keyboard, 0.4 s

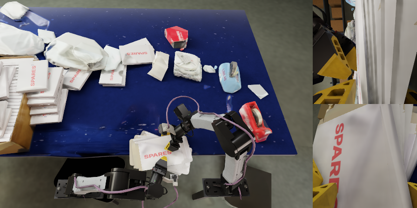R 63 952 311, -68 65 -33, -16 30 94, 74. L 58 969 226, 40 10 91, -3 99 -9, 21. Camera 977, 2 87 49, 100 -2 0

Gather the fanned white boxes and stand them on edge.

R> d12 r22 w22 i7 e1 l2 x11 L> a1 r16 w1 k1 x19
